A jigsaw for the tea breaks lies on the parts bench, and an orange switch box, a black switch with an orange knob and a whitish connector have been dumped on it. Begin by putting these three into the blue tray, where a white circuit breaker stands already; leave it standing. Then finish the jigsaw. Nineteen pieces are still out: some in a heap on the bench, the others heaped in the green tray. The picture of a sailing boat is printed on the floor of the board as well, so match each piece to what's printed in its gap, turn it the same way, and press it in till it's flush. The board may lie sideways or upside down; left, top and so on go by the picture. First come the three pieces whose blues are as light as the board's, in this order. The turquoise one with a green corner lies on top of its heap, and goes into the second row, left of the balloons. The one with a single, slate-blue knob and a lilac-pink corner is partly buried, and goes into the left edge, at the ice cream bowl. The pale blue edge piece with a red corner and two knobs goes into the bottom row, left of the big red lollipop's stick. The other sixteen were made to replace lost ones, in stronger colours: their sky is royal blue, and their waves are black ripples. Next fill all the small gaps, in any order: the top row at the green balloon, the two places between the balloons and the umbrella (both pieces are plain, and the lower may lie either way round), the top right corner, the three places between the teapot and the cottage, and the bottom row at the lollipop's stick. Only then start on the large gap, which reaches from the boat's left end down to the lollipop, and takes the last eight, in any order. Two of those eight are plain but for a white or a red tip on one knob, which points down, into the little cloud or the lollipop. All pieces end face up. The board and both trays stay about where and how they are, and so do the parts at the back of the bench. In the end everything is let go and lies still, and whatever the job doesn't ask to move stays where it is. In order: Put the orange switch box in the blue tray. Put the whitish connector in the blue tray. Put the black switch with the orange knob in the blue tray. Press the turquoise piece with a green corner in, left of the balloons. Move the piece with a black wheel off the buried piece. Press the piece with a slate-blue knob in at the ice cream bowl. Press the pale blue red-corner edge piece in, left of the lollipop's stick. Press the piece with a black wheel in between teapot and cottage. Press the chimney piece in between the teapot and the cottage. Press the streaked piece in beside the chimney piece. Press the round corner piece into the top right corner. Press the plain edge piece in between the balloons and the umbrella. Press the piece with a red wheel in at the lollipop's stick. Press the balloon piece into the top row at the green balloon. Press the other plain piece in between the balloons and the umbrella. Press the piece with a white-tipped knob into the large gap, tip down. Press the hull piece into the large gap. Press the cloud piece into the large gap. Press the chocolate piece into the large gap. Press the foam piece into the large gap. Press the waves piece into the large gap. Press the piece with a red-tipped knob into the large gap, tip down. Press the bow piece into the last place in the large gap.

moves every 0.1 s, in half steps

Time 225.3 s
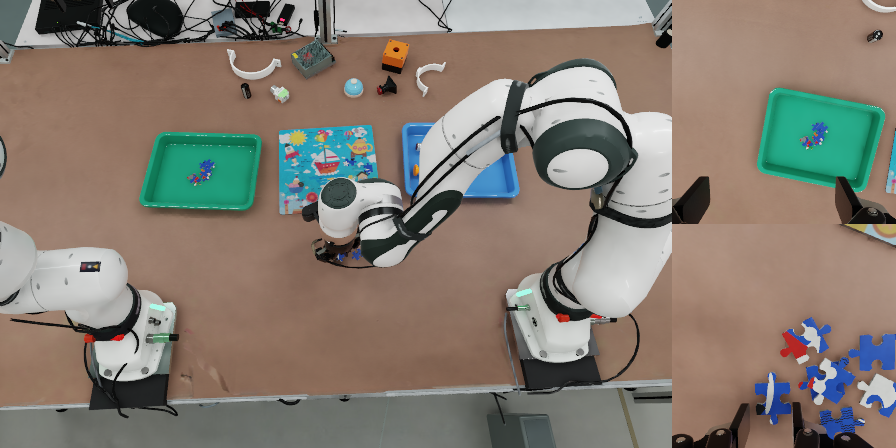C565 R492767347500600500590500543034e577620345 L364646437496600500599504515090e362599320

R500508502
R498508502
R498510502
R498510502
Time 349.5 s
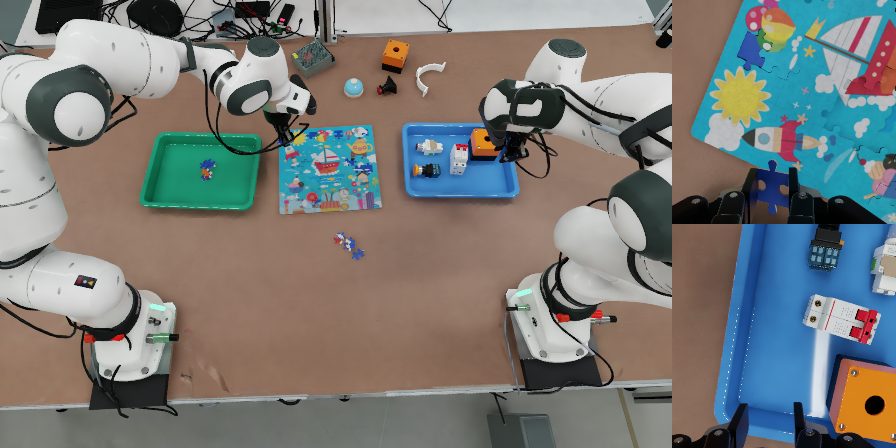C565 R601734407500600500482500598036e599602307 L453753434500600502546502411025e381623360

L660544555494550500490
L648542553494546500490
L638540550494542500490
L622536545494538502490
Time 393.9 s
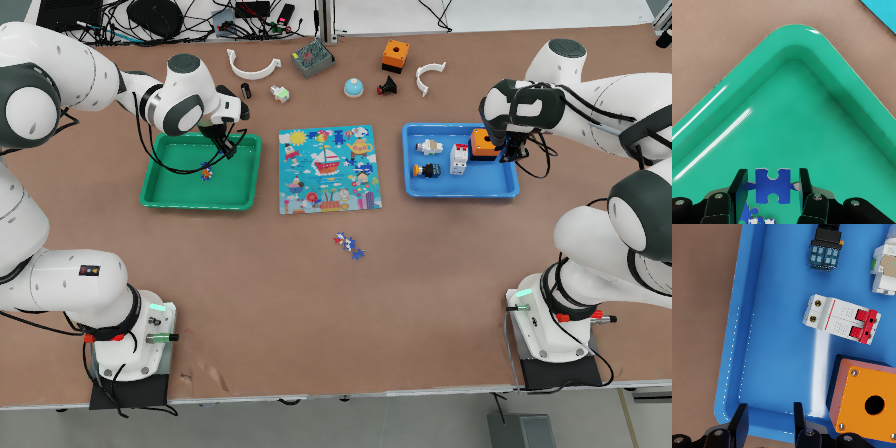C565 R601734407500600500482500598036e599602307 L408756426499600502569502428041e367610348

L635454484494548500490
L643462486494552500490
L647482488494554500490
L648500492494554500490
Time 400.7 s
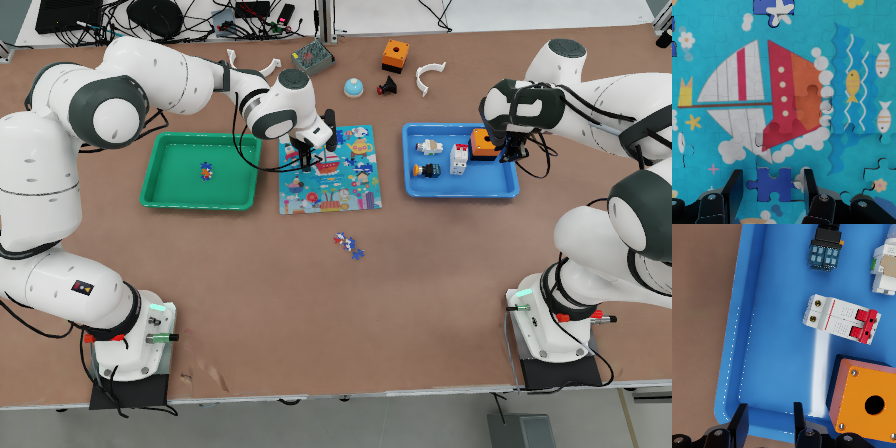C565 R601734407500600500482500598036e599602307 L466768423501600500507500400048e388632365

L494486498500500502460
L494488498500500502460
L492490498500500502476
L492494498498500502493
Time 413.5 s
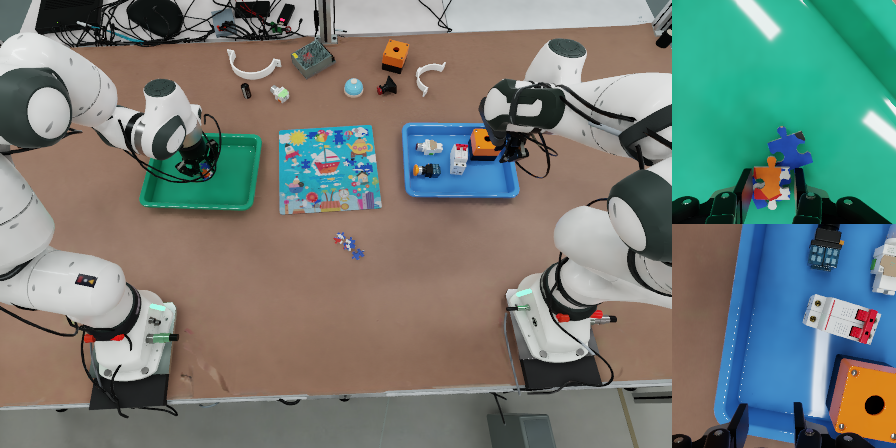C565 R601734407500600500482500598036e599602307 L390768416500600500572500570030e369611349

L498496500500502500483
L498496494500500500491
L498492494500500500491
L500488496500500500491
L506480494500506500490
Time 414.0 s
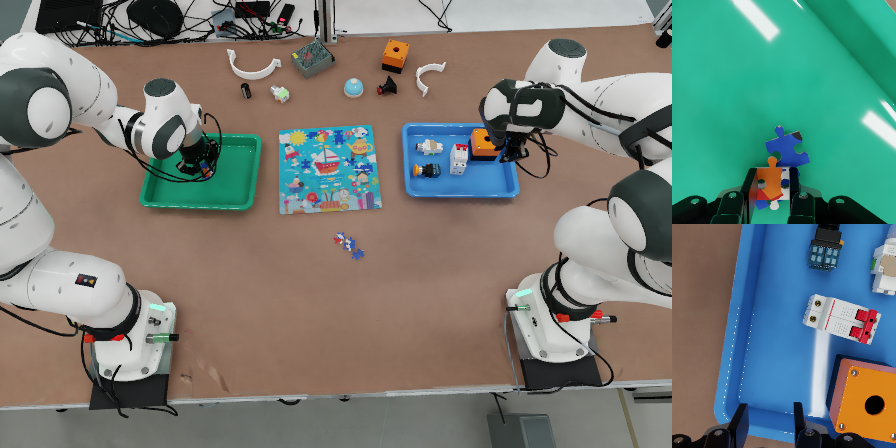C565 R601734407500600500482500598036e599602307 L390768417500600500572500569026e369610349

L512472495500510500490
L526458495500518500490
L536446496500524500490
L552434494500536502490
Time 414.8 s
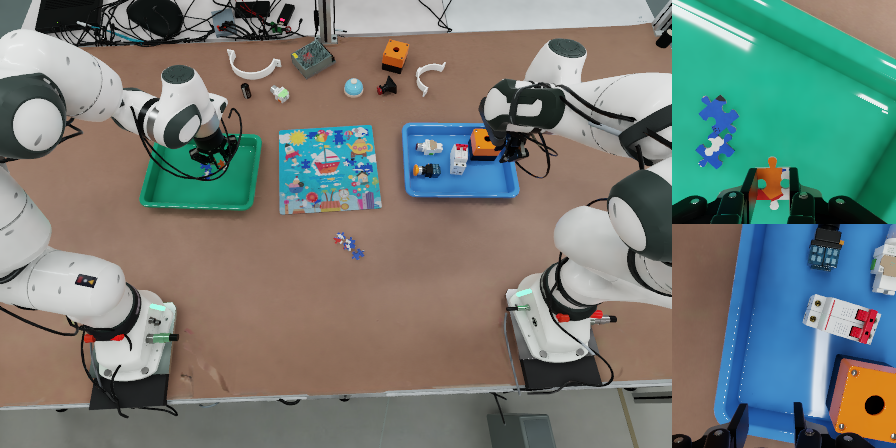C565 R601734407500600500482500598036e599602307 L406758417501600500594499535026e371608343

L615438491500584502490
L624450491500592502490
L630460494500596502490
L636478496500602502490
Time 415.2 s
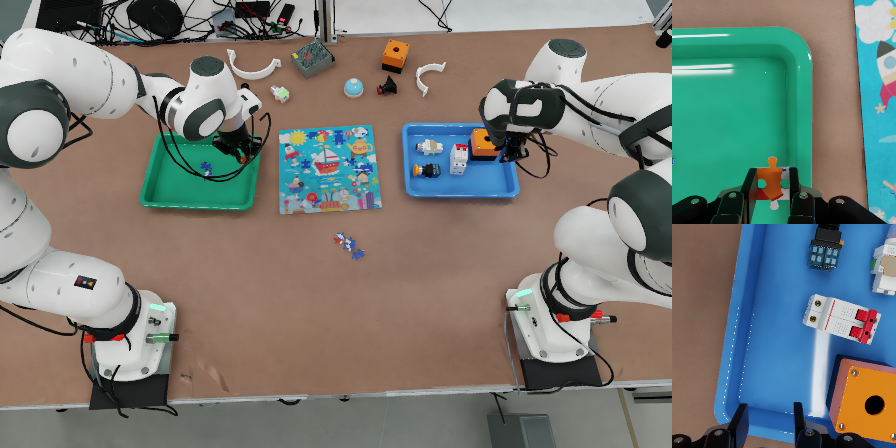C565 R601734407500600500482500598036e599602307 L425751417501600501599499488026e375608342

L644494500498604502490
L648516502498604502490
L650530505496602502490
L646540504496598502490
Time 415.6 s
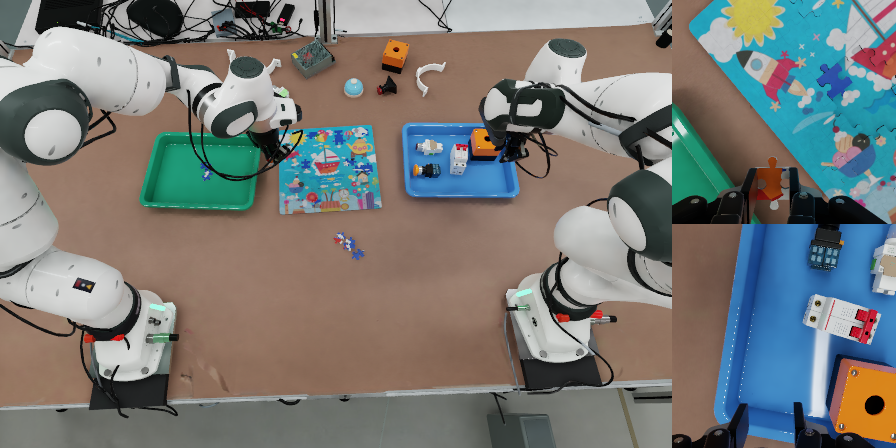C565 R601734407500600500482500598036e599602307 L445751416500600502578501437026e380612348

L642544506496596502490
L632546506496588500490
L622544505496582500490
L608538505496570502490
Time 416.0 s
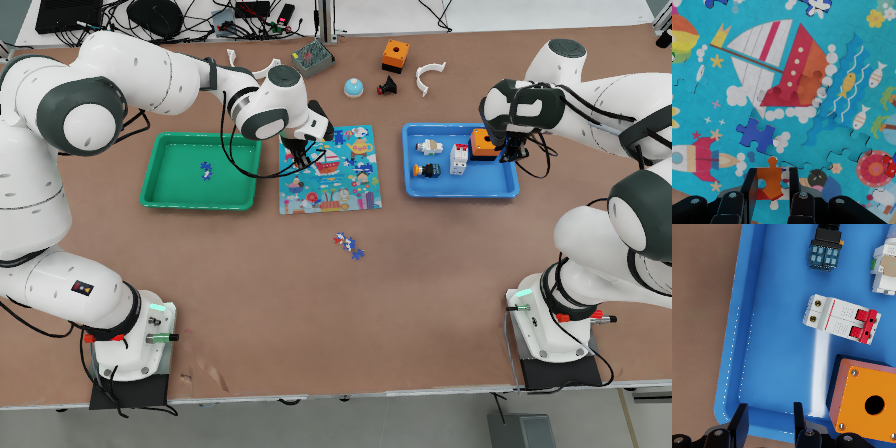C565 R601734407500600500482500598036e599602307 L464759417500600501541501409026e387622357

L596534504498562502490
L582526504498552502490
L572522501498544500490
L554514500498532500490
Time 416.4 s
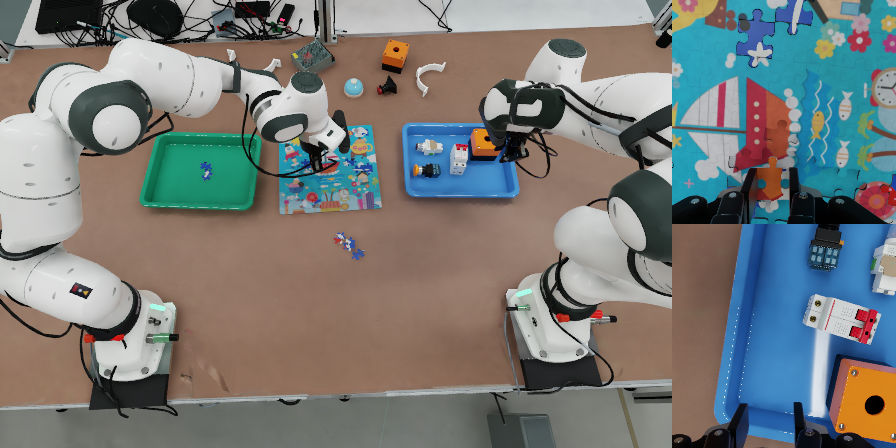C565 R601734407500600500482500598036e599602307 L475764417500600500515500401026e392630363

L542508500498524500490
L528502497498514502490
L520498497498510502490
L516494495
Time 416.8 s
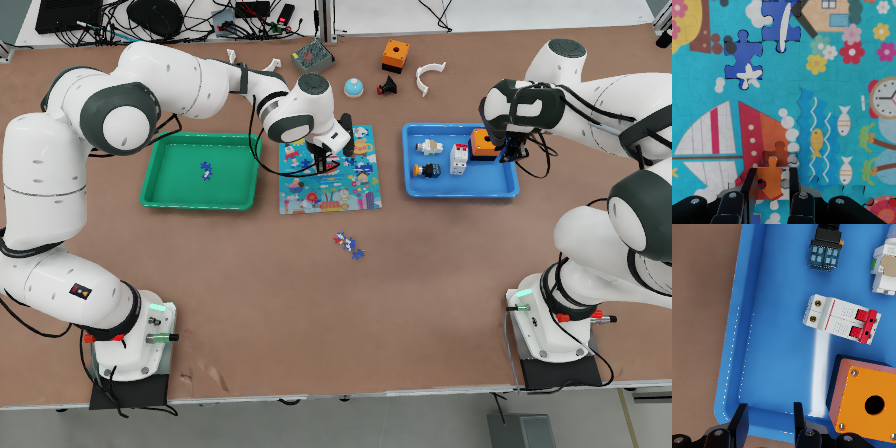C565 R601734407500600500482500598036e599602307 L477766418500600500508500400026e393633364

L514492493
L512492491
L512492491
L510492492
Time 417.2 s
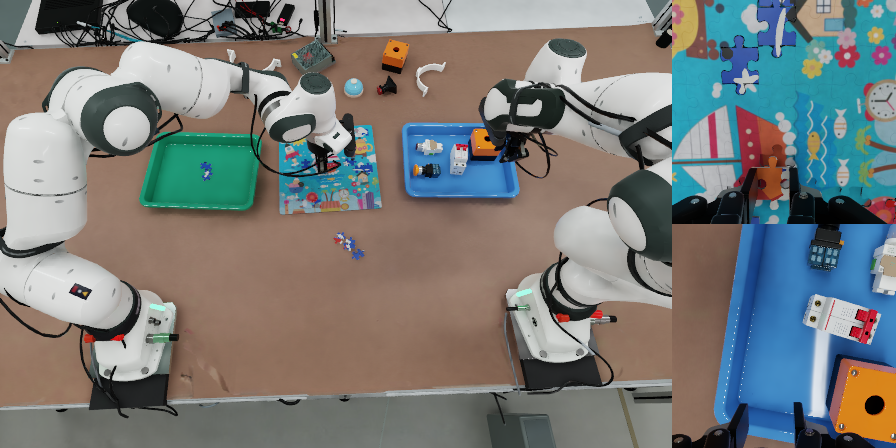C565 R601734407500600500482500598036e599602307 L479765418500600500507500400026e394634364

L506496496
L502498498
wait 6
L500502500
L500506500
L500510500500502500490
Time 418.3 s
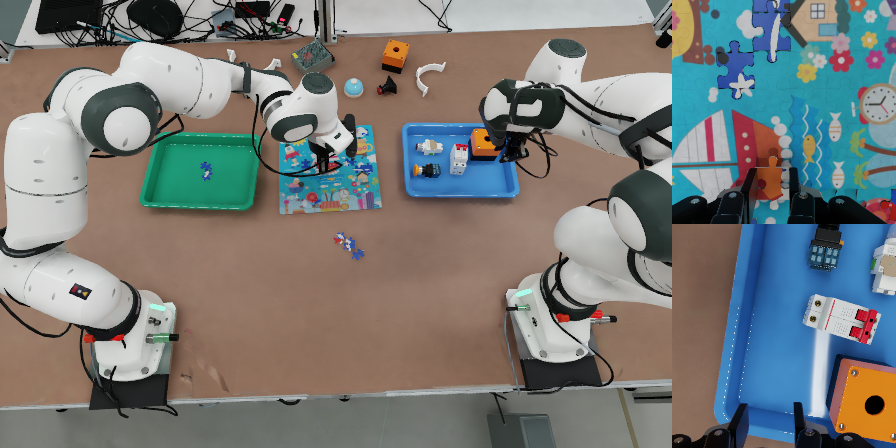C565 R601734407500600500482500598036e599602307 L479765417500600499506499400026e394634364

L502512500
L502512502
L502512502
L502510504
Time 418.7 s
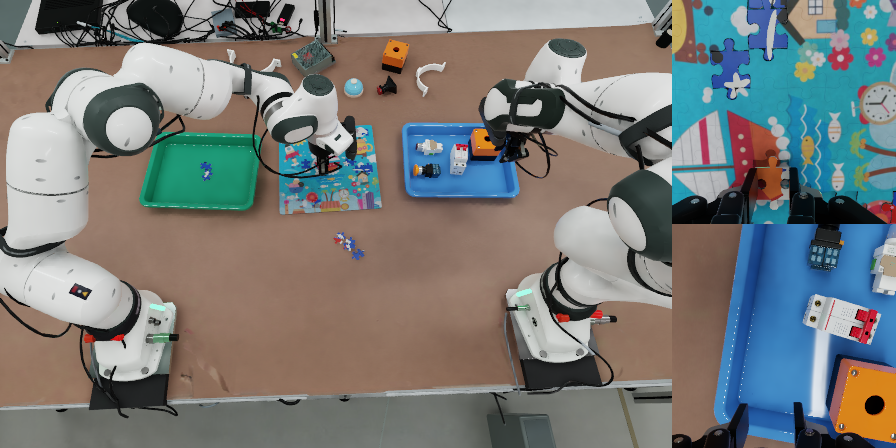C565 R601734407500600500482500598036e599602307 L479767417499600499506499400026e394635365

L502508504
L502504504
L502504504
L502502504
L502502504
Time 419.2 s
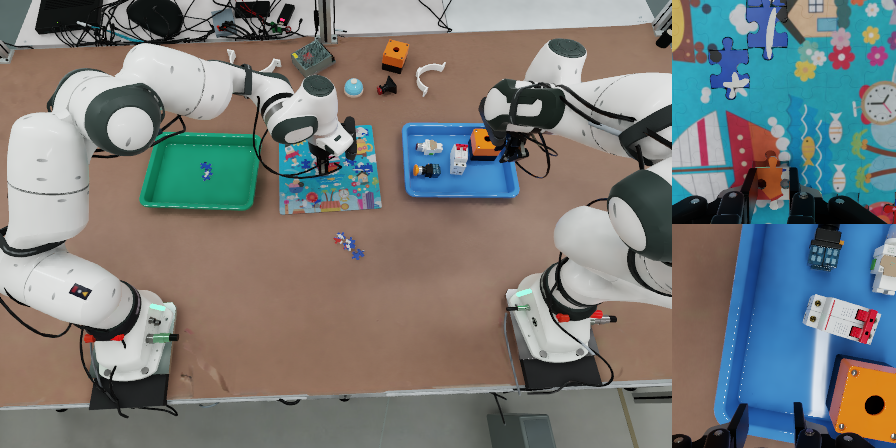C565 R601734407500600500482500598036e599602307 L479767417499600499505499400026e394635365

L504502504
L504502502
hold
hold
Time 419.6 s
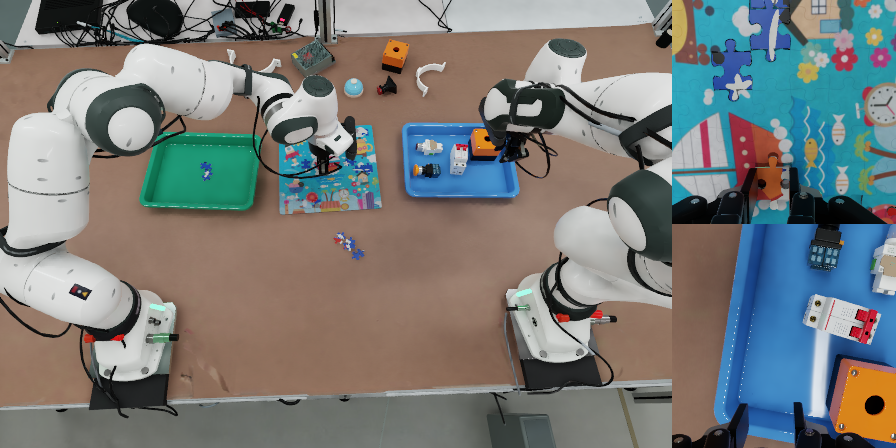C565 R601734407500600500482500598036e599602307 L479768417500600499505499400026e394635365

hold
hold
hold
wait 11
L500500500500500500514
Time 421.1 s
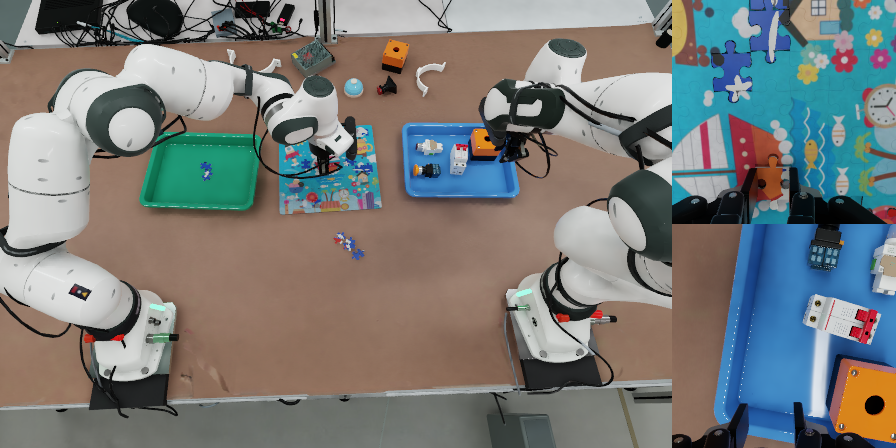C565 R601734407500600500482500598036e599602307 L479768417500600500505500400026e395635365

L500500500500500500507
L500500500500500500507
hold
hold
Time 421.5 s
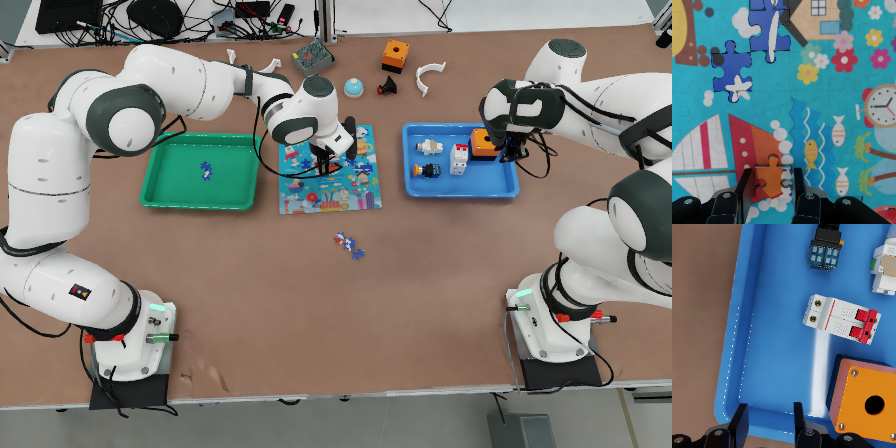C565 R601734407500600500482500598036e599602307 L479768417500600500505500400033e395635365

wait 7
L500496500
L500492500
L500490500
L498486500
L498486498
L498486496
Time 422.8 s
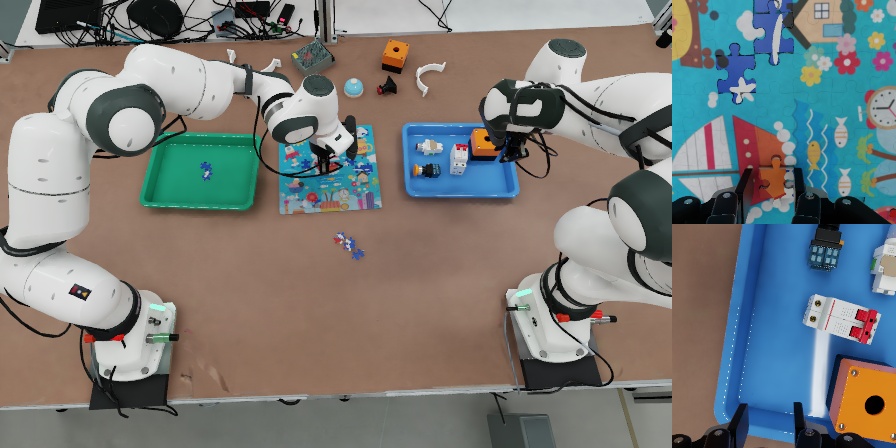C565 R601734407500600500482500598036e599602307 L480767418500600500505500400033e395635365

L496488496500502500473
L496490494500502500473
L494494496500500500474
L492496496500500500491
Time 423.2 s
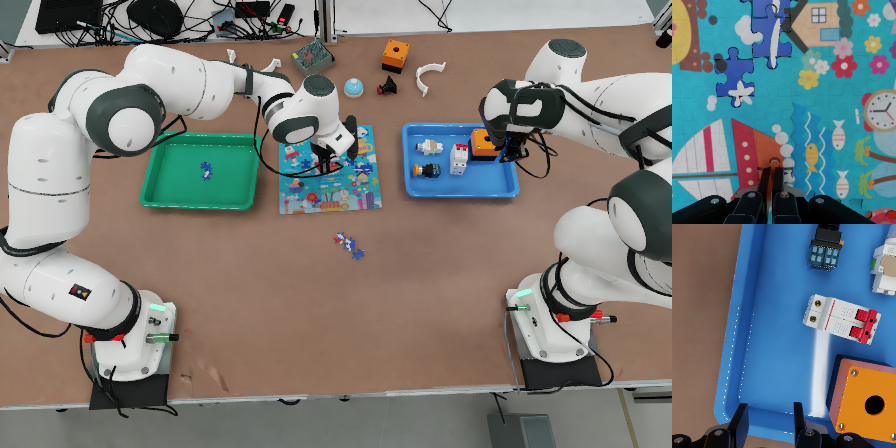C565 R601734407500600500482500598036e599602307 L480767418500600500505500400006e395635365

L492500498
L492502498
L492504498
L492508498
L492510498
L492510498
L492510498
L492510498
L492510498
L494510498
L496508498
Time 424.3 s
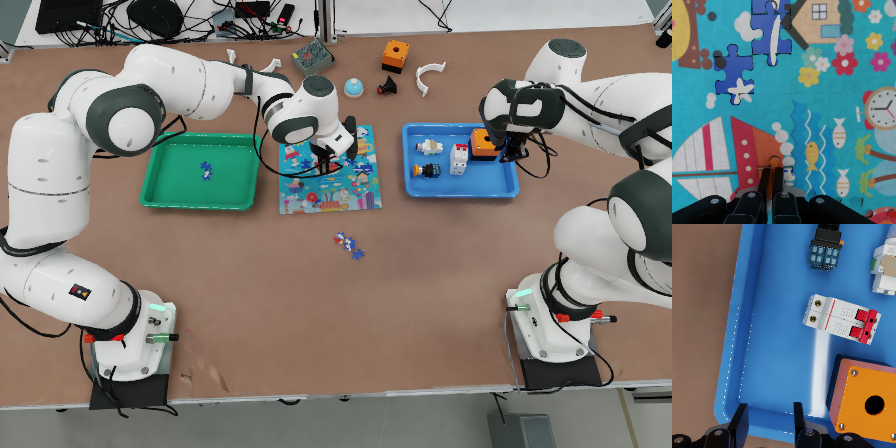C565 R601734407500600500482500598036e599602307 L480767418500600500505500400006e395635365

L496508498
L496508498
L496508498
L496508498
L496508498
L496508498
L496508498
L496508498
L496508498
L498506498
L500506500
L500508500500494500494
L500508500500486500514
L500510500500502500500
L500510500500520500500
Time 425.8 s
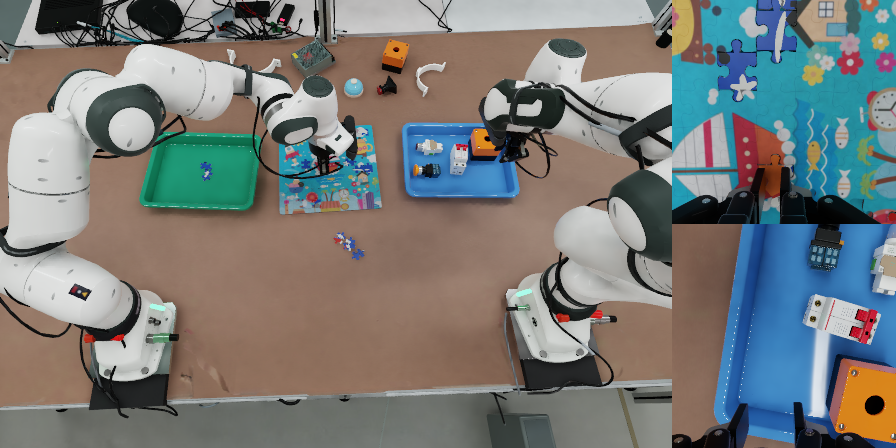C565 R601734407500600500482500598036e599602307 L479768418500600500507500400017e394635365

L504506500500514500491
L504506498498502500486
L504504498498498500486
L504502498
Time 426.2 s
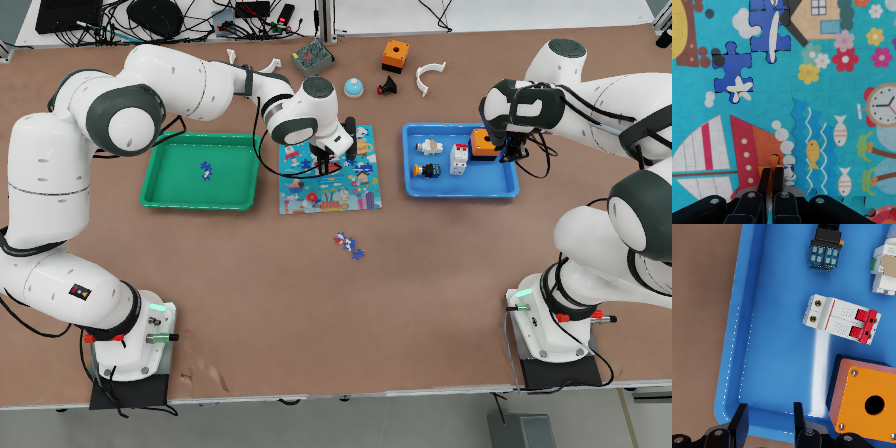C565 R601734407500600500482500598036e599602307 L480768418500600500504500400006e395635365

L504502498
L504502498
hold
L504502498
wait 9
L502496500
L500490500
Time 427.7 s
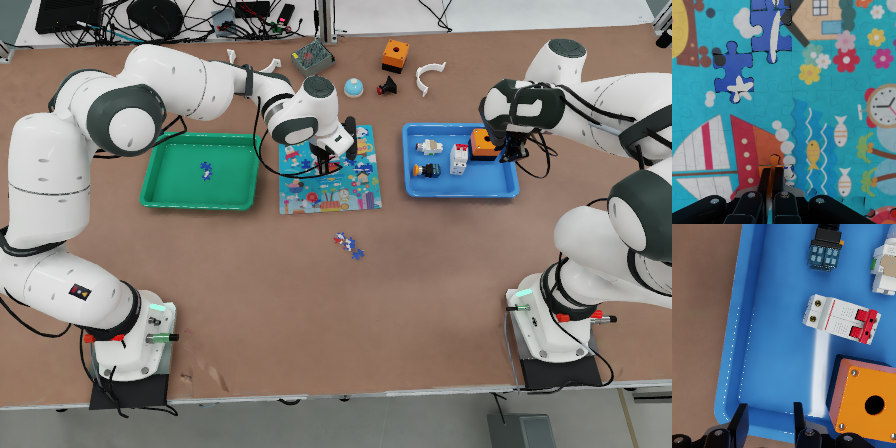C565 R601734407500600500482500598036e599602307 L480768418499600500505500400006e395636365

L498488500
L498486500
L490480500500496500494
L482474499500494500514
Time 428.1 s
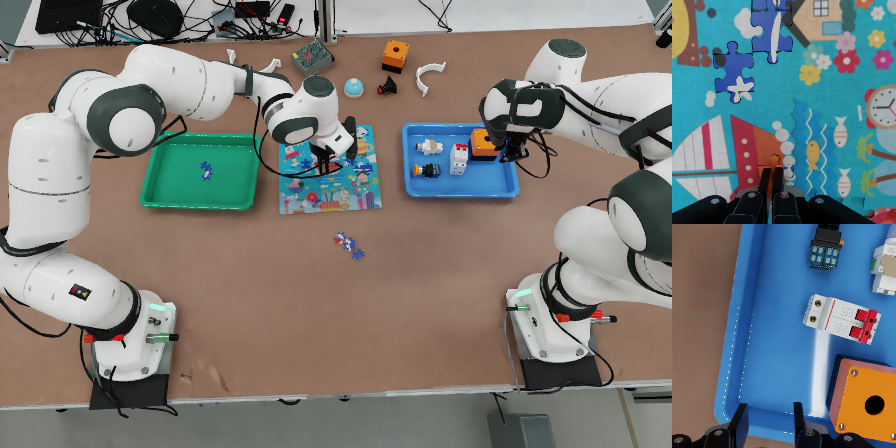C565 R601734407500600500482500598036e599602307 L480768418500600500506500400003e394636365

L466464499500490500500
L450456498500486500500
L424444497502478500491
L402432490502474500486
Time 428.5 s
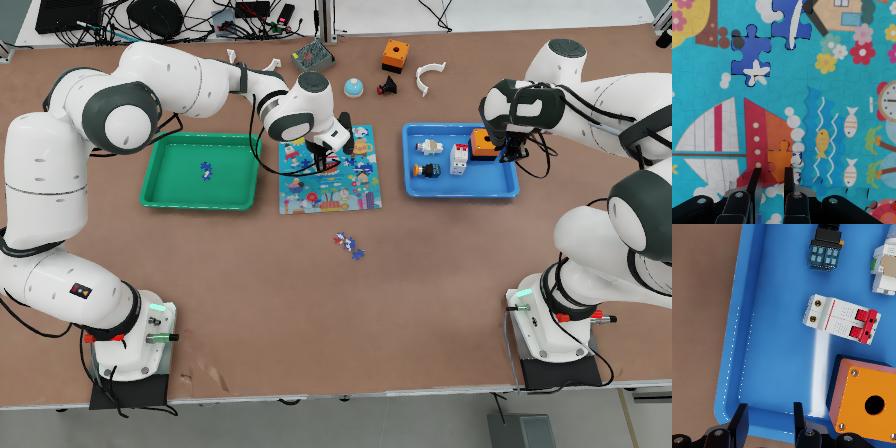C565 R601734407500600500482500598036e599602307 L476766419500600498514498401013e392633365

L379424485502468500515
L365418480504462500528
L347420477506456500527
L335424475506454500514
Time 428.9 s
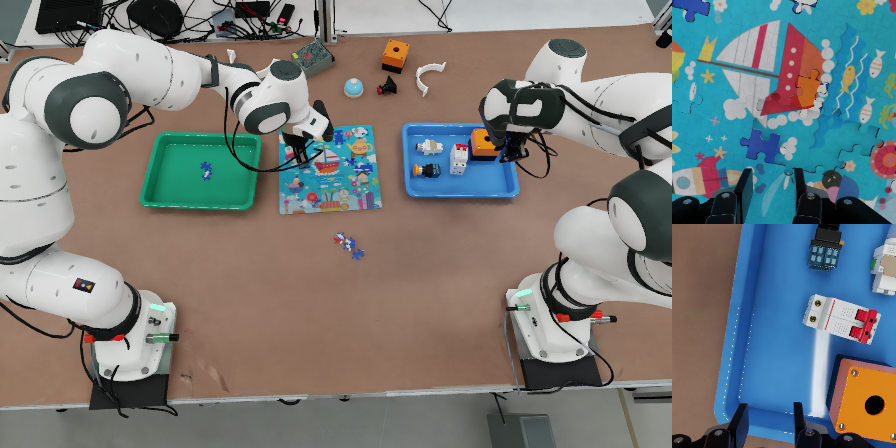C565 R601734407500600500482500598036e599602307 L460759419500600497534497406034e384624360

L325432472506450500500
L319438472506448502500
L315452472506446502500
L317462472508444502500
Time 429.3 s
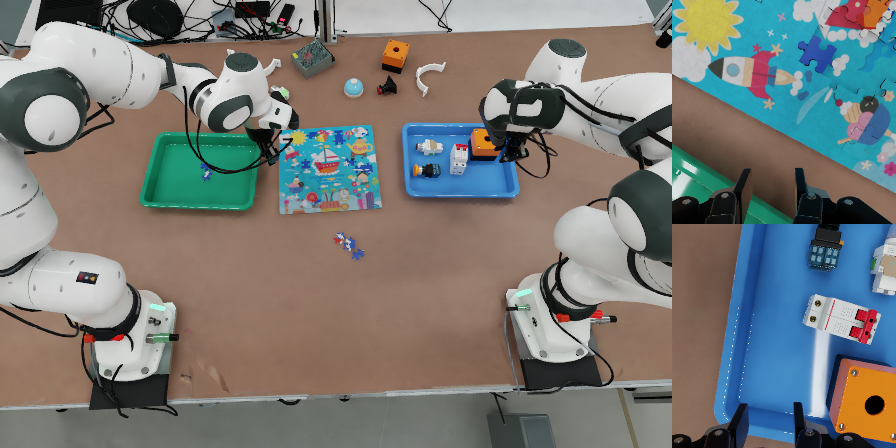C565 R601734407500600500482500598036e599602307 L436754418501600496558496418035e375613351

L321480472508444502500
L327492472508446502500
L339506473508450502500
L351514475508452502500
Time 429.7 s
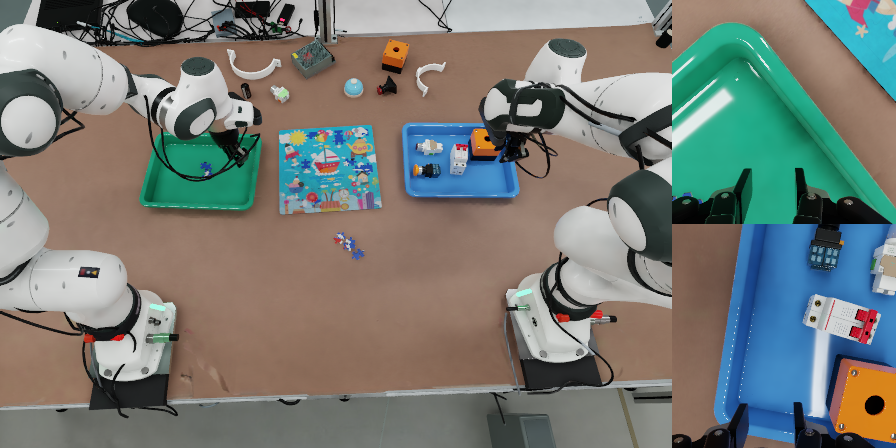C565 R601734407500600500482500598036e599602307 L413756417500600497578498437035e369609346

L369522476508458500500
L385524479506462500500
L405524480506470500500
L421524483506474500500
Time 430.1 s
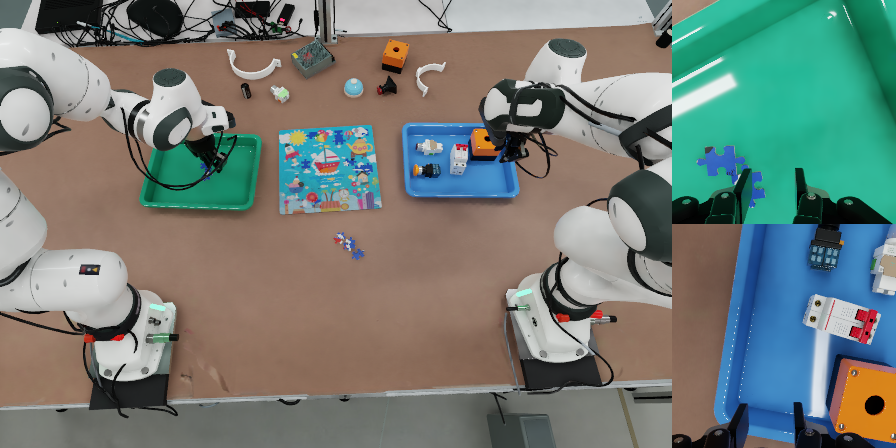C565 R601734407500600500482500598036e599602307 L398761416500600497587498452035e365608346

L443522485506482500500
L456522488506486500500
L470516491506492500500
L478512493506496502500
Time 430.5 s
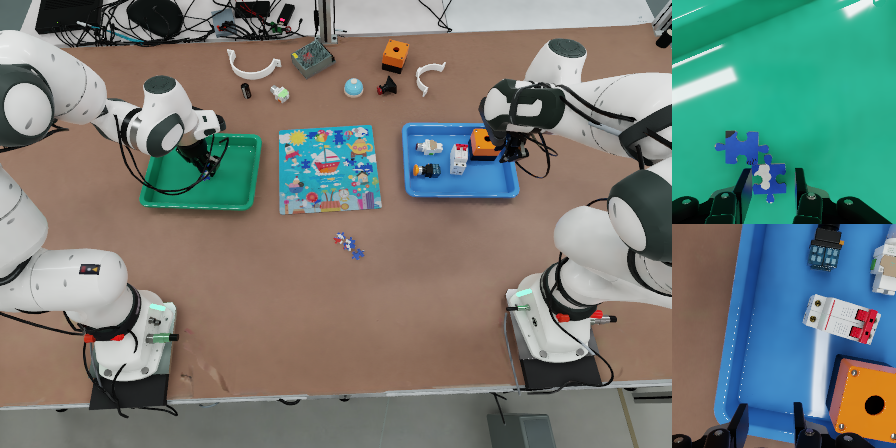C565 R601734407500600500482500598036e599602307 L391766415501600497592498460035e364610348

L484504493506500502500
L486498495506502502500
L488492497508502502500
L488490497508502502500
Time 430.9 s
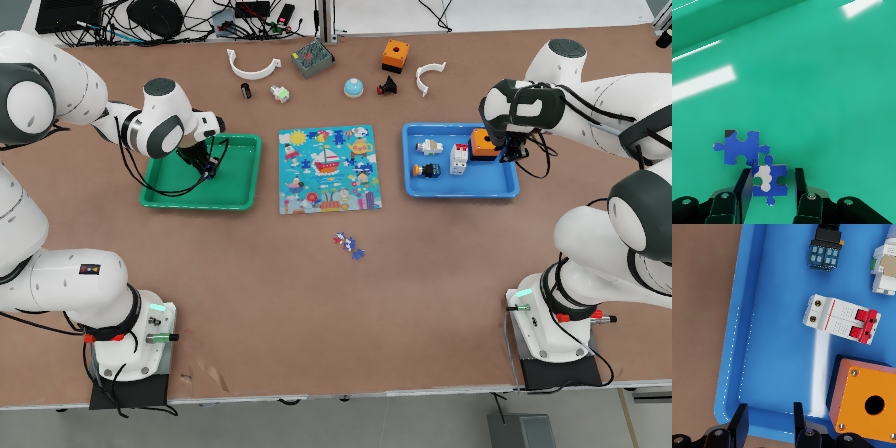C565 R601734407500600500482500598036e599602307 L391767414502600497592497461035e364610349

L488490497508502502500
L488490495506504502500
L488490493506502502500
L488490491
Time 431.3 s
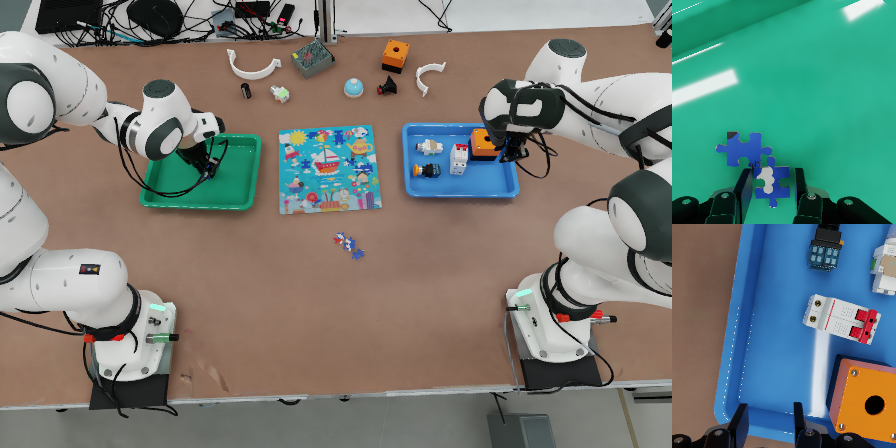C565 R601734407500600500482500598036e599602307 L390768415501600499592498461035e364610349

L490488494
L492488496
L496488498
L498490500
